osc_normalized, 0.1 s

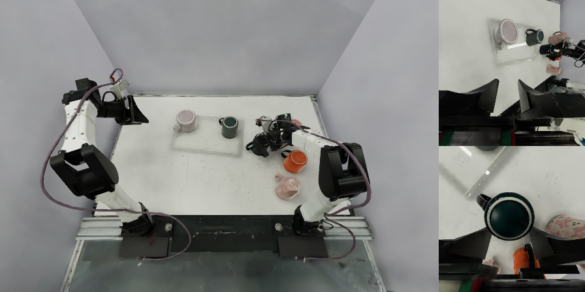R 360 -217 54, 41 35 -84, 65 -76 0, 84. L 381 332 242, 50 -58 -65, -24 -81 53, 46. Camera -112 12 858, 51 0 -86, 0 -100 0

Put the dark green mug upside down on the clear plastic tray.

[0.007, 0.008, -0.009, 0.000, 0.000, 0.000, -1.00, 0.000, 0.000, 0.000, 0.000, 0.000, 0.000, -0.11]
